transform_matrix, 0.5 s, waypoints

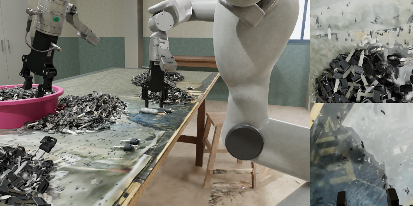R 290 8 81, 4 9 -99, 80 60 9, 43. L 461 354 178, 38 -1 -93, -91 19 -37, 36. Camera -18 879 294, 32 -92 -23, -94 -33 1
right matrix: -0.601 0.798 0.037 0.290 0.797 0.596 0.094 0.008 0.053 0.086 -0.995 0.081; gripper: 0.043
left matrix: -0.177 -0.910 0.376 0.461 -0.982 0.189 -0.007 0.354 -0.065 -0.370 -0.927 0.178; gripper: 0.036

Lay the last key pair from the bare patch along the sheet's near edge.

right matrix: -0.034 0.999 -0.003 0.295 0.999 0.034 0.019 -0.105 0.019 -0.002 -1.000 0.080
